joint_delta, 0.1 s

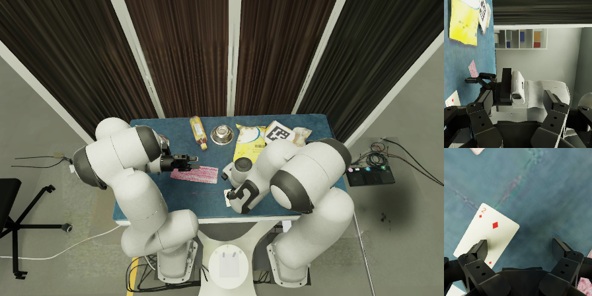R joints 34 9 4 -165 -5 174 -47, 263 -27 12, 0 1 -100, 71 -70 0, 85. L joints 19 16 11 -149 -65 81 32, 332 173 188, 5 -100 0, 0 0 100, 68. Camera -133 39 1189, 48 2 -88, 3 -100 0

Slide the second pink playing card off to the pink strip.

R486503499511493486473500 L500500500500500500500501
